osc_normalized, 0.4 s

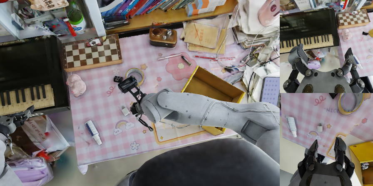R 405 15 125, 29 25 -92, 43 -90 -11, 57. L 458 458 239, 80 -10 -59, -14 -99 -2, 121. Camera 191 51 1032, 28 -6 -96, -20 -98 0

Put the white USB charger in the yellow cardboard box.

[0.016, 0.170, -0.140, 0.008, 0.020, -0.053, 0.05, 0.000, 0.000, 0.000, 0.000, 0.000, 0.000, -1.00]
